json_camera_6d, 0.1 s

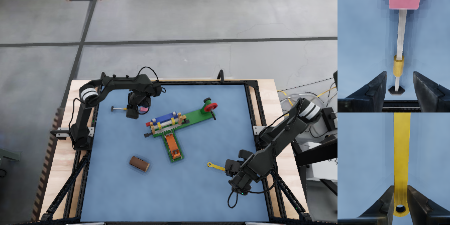R 324 286 935, 1 41 91, 33 -86 39, 13. L -218 -33 1108, -48 36 80, -2 91 -42, 27. Camera 1031, -1 -42 -91
{"right": {"position": [0.324, 0.286, 0.935], "rotation": [-0.945, -0.295, 0.142, 0.327, -0.861, 0.389], "gripper": 0.013}, "left": {"position": [-0.218, -0.033, 1.108], "rotation": [0.877, 0.216, 0.430, -0.019, 0.908, -0.418], "gripper": 0.027}}

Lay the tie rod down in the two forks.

{"right": {"position": [0.324, 0.286, 0.935], "rotation": [-0.945, -0.294, 0.141, 0.326, -0.862, 0.389], "gripper": 0.000}, "left": {"position": [-0.222, -0.031, 1.114], "rotation": [0.872, 0.233, 0.431, -0.030, 0.903, -0.428], "gripper": 0.028}}
